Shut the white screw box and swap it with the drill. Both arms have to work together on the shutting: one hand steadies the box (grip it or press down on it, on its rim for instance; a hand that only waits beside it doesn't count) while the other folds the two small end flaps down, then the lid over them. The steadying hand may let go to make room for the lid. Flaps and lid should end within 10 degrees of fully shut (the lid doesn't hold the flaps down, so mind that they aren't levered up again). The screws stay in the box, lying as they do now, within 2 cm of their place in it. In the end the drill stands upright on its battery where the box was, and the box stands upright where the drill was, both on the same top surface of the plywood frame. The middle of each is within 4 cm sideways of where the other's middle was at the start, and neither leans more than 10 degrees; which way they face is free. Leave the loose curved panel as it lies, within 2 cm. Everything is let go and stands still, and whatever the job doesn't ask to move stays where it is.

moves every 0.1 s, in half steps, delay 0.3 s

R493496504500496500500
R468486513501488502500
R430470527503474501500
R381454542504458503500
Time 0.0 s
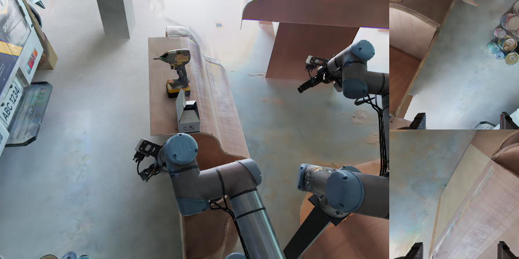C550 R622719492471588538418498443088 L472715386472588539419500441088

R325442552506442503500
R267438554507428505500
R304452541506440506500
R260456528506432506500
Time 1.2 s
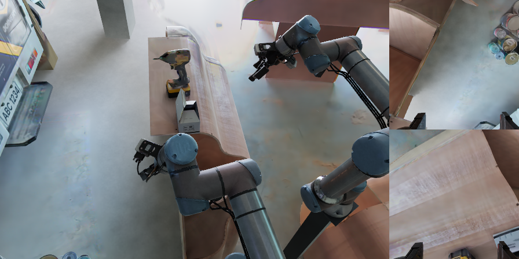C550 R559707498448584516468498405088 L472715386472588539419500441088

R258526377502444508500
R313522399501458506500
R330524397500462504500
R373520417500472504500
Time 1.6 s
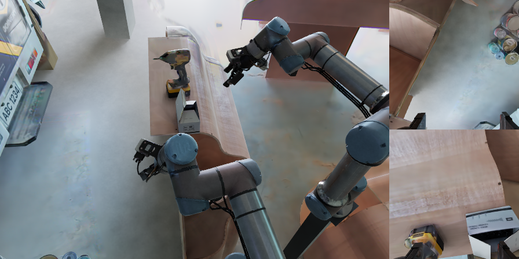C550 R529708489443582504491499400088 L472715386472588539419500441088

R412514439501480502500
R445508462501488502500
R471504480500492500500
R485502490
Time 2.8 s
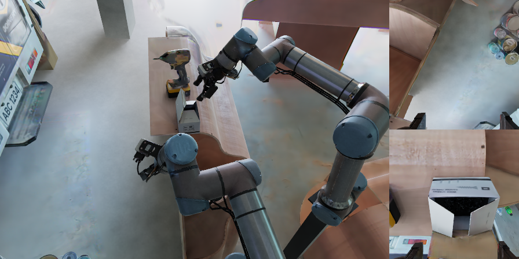C550 R503712473442581492513499401088 L472715386472588539419500441088

L496504527503502505500
L493508558506504511500
L492514595510506518500
L495520633513508525500
L506522665518510529500
L521526693523510533500
L543526709528510535500
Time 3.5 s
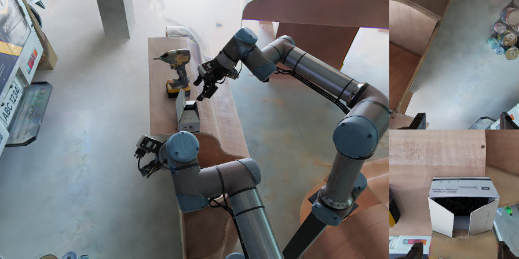C550 R503712473442581492513499401088 L471716391469586542418498442088

L567526716535512535500
L591526714540512533500
L615524704544510531500
L634524684547510527500
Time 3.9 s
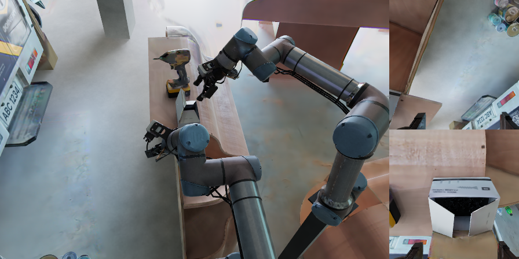C550 R503712473442581492513499401088 L472718410461578549417493445088

L648522659548508522500
L653520631548508517500
L650518600546508514500
L641516576543506508500
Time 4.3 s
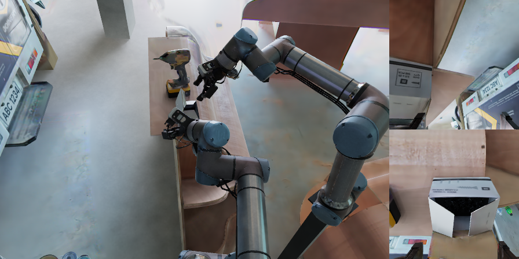C550 R503712473442581492513499401088 L485721438453561564415490448088

L624514553537506505500
L603512535531504503500
L575510521523504501500
L549506510514502501500
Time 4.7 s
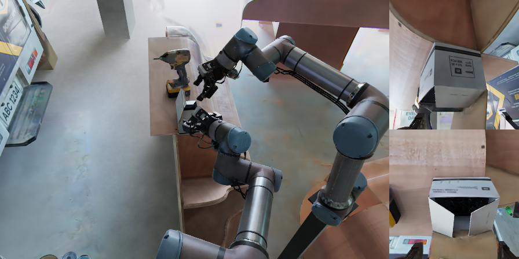C550 R503712473442581492513499401088 L502723452452544576414495449088

L528504505509502500500
L514504501
L507502501
L503502501
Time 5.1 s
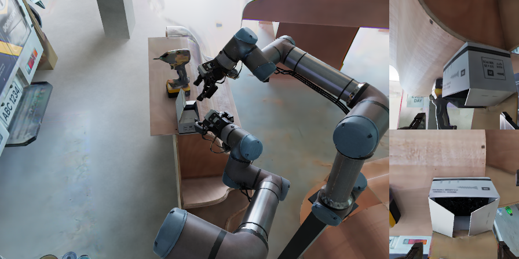C550 R503712473442581492513499401088 L512724455453535581413499450088

hold
hold
hold
hold
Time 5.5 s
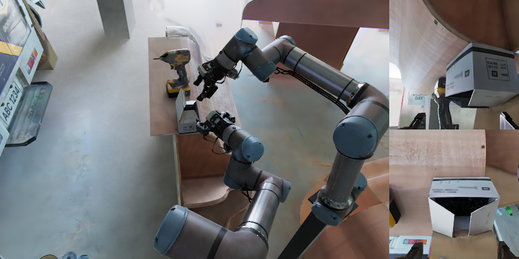C550 R503712473442581492513499401088 L514725456454534582413500451088

hold
R495508498501500497460 L495502512498500501460
R491514496502500495460 L491506521500500500460
R485522494502500492460 L485506531500500500460
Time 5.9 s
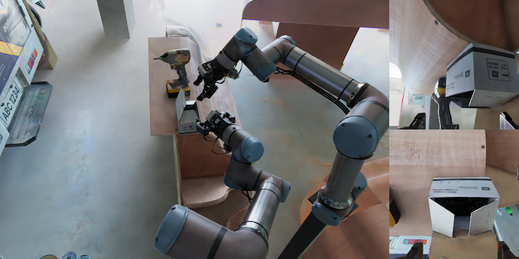C550 R503712473442581492513499401088 L514725456454534582413500451088

R483528493500500488490 L482506537
R483530493502500487465 L481506540500502500460
R483530493502500487479 L481506540500502500460
R486524496501500490493 L483504532500502500460
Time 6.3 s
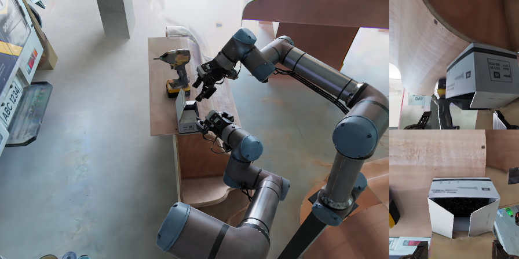C550 R502713473443582493513500401077 L513726457454534582413500451075

R486524496501500490494 L485504531500500500460
R486522496500500491500 L486506528500500500463
R486522496500500491500 L487506526502500499477
R488522495500500491500 L487506526502500499490
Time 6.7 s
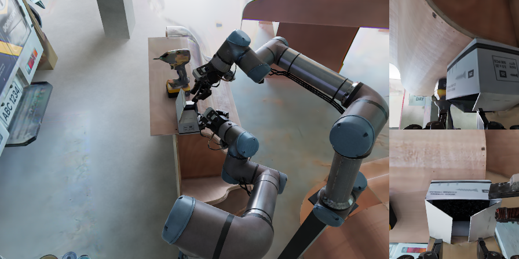C550 R500716472447585493513500401043 L511727462454534582413499451031

R488520495501500493500 L489504522502502499493
R489520497501498493500 L490506519
R489518497501498493500 L492508515
R489518497501498493500 L493508513
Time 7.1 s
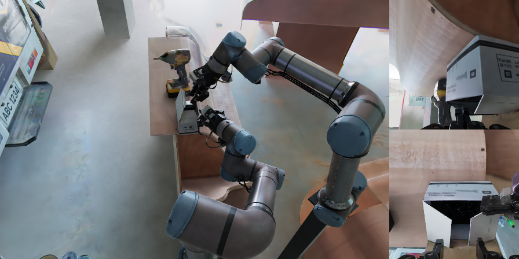C550 R499718471450587493513500401042 L509728465454534582413500451002

R489518497501500493500 L494508510
R491516496501500493500 L496508509
R491516496501500493500 L497508506
R494514497 L497506506
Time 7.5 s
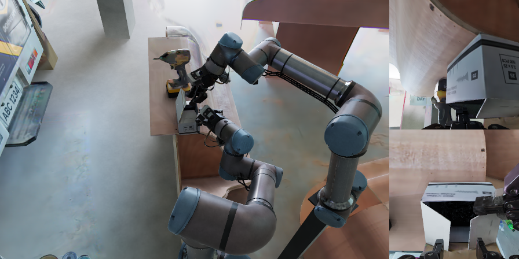C550 R498720471453588494513500401042 L508729467455534582412500452001

R494512497 L497504504
R495512498 L497504504
R495510498500500496500 L499504503
R495510498 L499504503
